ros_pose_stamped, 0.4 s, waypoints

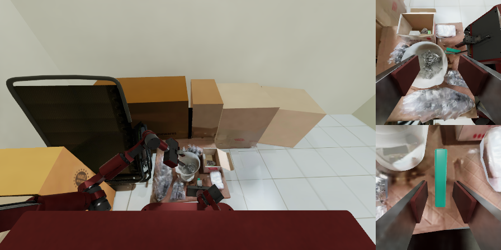R 411 -77 41, 52 -3 -85, -6 -100 0, 36. L 509 30 228, 1 -57 -82, -100 -2 0, 57. Base. Camera 93 0 949, 71 0 -70, 0 -100 0
right_pose: {position: {x: 0.4108, y: -0.0770, z: 0.0414}, orientation: {x: 0.962, y: -0.029, z: 0.273, w: 0.006}}
right_gripper: {position: 0.0360}
left_pose: {position: {x: 0.5087, y: 0.0302, z: 0.2282}, orientation: {x: 0.682, y: -0.667, z: 0.214, w: 0.211}}
left_gripper: {position: 0.0567}
base: {forward: 0.0000, left: 0.0000, turn_left: 0.000}

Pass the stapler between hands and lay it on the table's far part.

right_pose: {position: {x: 0.4108, y: -0.0773, z: 0.0264}, orientation: {x: 0.962, y: -0.029, z: 0.273, w: 0.006}}
right_gripper: {position: 0.0357}
left_pose: {position: {x: 0.5086, y: 0.0301, z: 0.2282}, orientation: {x: 0.683, y: -0.666, z: 0.214, w: 0.212}}
left_gripper: {position: 0.0553}
base: {forward: -0.0002, left: -0.0001, turn_left: 0.000}
